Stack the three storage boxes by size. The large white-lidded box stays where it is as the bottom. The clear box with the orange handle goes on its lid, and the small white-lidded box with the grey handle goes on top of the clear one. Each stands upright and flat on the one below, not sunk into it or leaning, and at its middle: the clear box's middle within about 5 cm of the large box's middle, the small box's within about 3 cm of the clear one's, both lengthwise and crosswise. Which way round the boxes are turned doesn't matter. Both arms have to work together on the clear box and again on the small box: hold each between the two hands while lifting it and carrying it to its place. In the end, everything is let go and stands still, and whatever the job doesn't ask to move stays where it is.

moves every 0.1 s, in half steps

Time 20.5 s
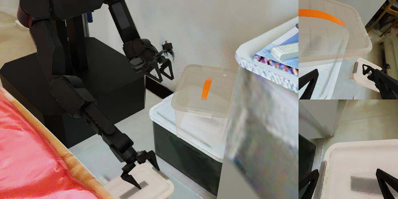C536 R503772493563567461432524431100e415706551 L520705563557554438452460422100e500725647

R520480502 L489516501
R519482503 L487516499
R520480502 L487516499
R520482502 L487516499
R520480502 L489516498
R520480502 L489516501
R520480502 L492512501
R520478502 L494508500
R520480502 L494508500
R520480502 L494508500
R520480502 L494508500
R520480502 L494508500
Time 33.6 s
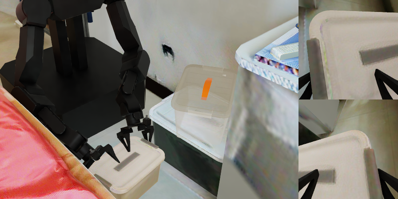C536 R467761490573562471440539431100e373717553 L492766529521573435422473444100e494719633

R525506538501492498500 L453470477492510503500
R525506538501490498500 L453470477492508503500
R525506538501490498500 L456470477492508503500
R525506538503490497500 L455470479492508503500
R526506537503490497500 L453470477492510503500
R526506537501492498500 L453470477490510505500
R525506535501492498500 L453470477490510505500
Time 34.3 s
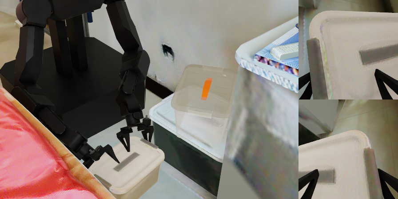C536 R466761490573563471439539431100e373717553 L492766529521573435422473444100e494719633

R528504538503490497500 L456470477492508503500
R528504538501490496500 L458470479492508503500
R528504538501490496500 L456470477492508503500
R525504538501490498500 L456470477492508503500
R525506538501490498500 L456470477492508503500
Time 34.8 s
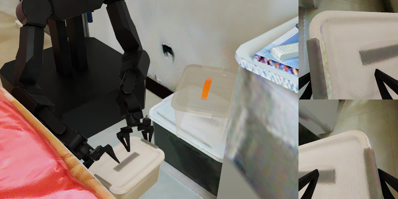C536 R466761490573562471439539431100e373717553 L492766529521573435422473444100e494719633

R526504537503490497500 L456470477492508503500
R526504537503490497500 L455470479492508503500
R526504537501492498500 L453470477492508503500
R526504537501492498500 L453470477490510505500
R526504537501490496500 L455470476492510503500
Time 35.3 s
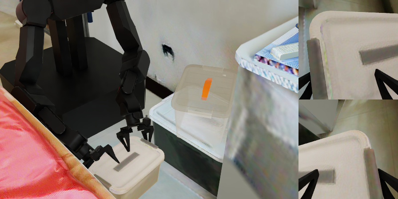C536 R466761490573563471439539431100e373717553 L492766529521573435422473444100e494719633

R528504538501490496500 L456472477492508503500
R526506537501490498500 L455470479492508503500
R525506538501492498500 L453470477492508503500
R526506537501492498500 L453470477492508503500
R526506537503490497500 L453472477492508503500
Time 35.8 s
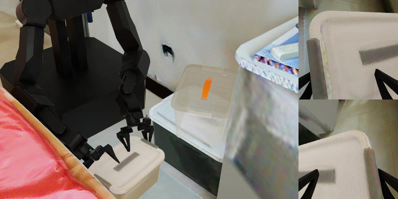C536 R466761490573562471439539431100e373717553 L492766529521573435422473444100e494719633

R526506537503490497500 L453472477492508503500
R526506537501492498500 L453472477492508503500
R526504537501492498500 L453472477492508503500
R526504537501490498500 L453472477492508503500
R528504538501490496500 L455472479492508503500
